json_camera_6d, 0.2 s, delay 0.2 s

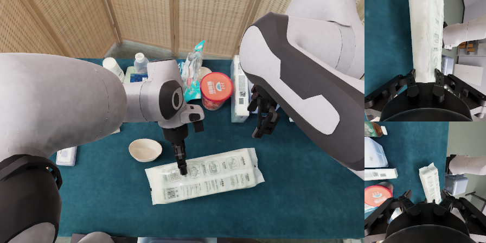R 186 0 593, -12 65 75, -6 75 -65, 85. L 1 138 720, 16 89 43, 10 42 -90, 48. Camera 832, 1 -36 -93
{"right": {"position": [0.186, 0.000, 0.593], "rotation": [0.991, 0.124, 0.056, -0.058, 0.754, -0.655], "gripper": 0.085}, "left": {"position": [0.001, 0.138, 0.720], "rotation": [0.982, -0.189, 0.017, 0.096, 0.417, -0.904], "gripper": 0.048}}

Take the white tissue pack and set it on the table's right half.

{"right": {"position": [0.133, -0.018, 0.633], "rotation": [0.976, 0.200, 0.091, -0.033, 0.543, -0.839], "gripper": 0.085}, "left": {"position": [-0.037, 0.095, 0.672], "rotation": [0.996, -0.081, 0.033, 0.077, 0.624, -0.778], "gripper": 0.004}}
